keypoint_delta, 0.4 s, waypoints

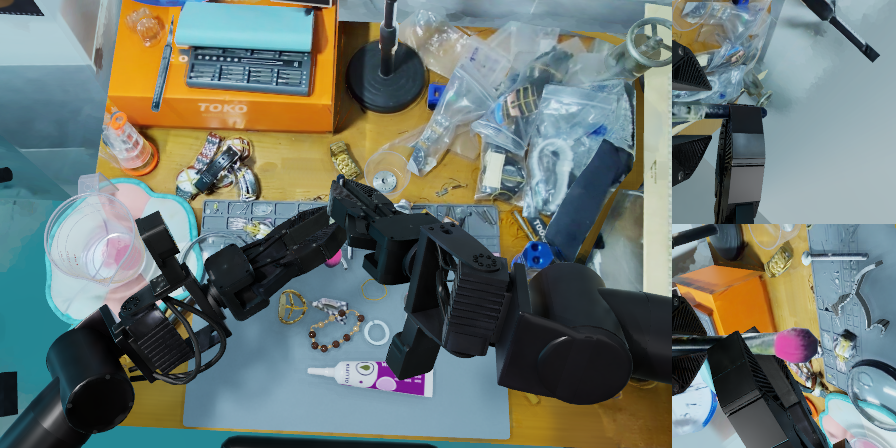R 8 777 266, -48 58 65, -86 -44 -25, 11. L -4 807 237, 85 -1 53, 38 -68 -63, 35. Camera 987, 0 96 28, 100 0 0

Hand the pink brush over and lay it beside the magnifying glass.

R501499501491494497510504503 L502500501501498498497504503
